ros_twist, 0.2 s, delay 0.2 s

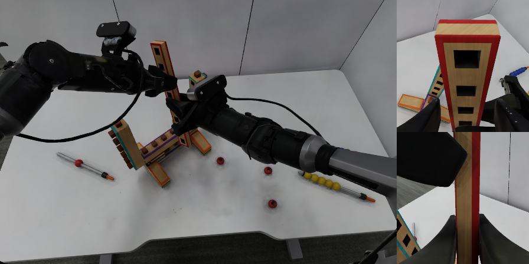R 358 47 276, 65 73 -19, 72 -68 -17, 16. L 367 67 331, 44 -66 -60, -59 -72 36, 46. Camera -3 8 704, 54 -2 -84, -5 -100 -1

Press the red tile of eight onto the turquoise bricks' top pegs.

right_twist: {linear: {x: 0.000, y: 0.000, z: 0.000}, angular: {x: 0.00, y: 0.00, z: 0.00}}
right_gripper: {position: 0.000}
left_twist: {linear: {x: -0.085, y: 0.055, z: 0.040}, angular: {x: -0.02, y: 0.46, z: 0.77}}
left_gripper: {position: 0.046}
